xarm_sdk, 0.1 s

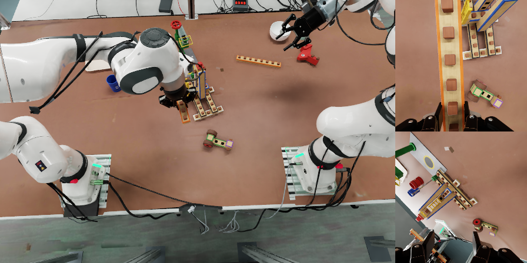R 443 -380 303, -24 74 -63, -53 -64 -55, 58. L 169 54 289, 5 -12 -99, 17 -98 13, 32. Camera -257 11 1030, 39 -1 -92, -5 -100 -1
right.set_servo_cartesian([442.9, -380.4, 303.1, -138.4, 33.3, -14.0])
right.set_gripper_position(552)
left.set_servo_cartesian([168.5, 54.3, 288.7, 172.6, -1.3, 10.0])
left.set_gripper_position(302)

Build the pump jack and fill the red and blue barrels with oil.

right.set_servo_cartesian([450.3, -378.9, 311.1, -128.2, 31.0, -3.9])
right.set_gripper_position(546)
left.set_servo_cartesian([178.0, 38.1, 327.7, 170.5, 0.9, 8.0])
left.set_gripper_position(0)
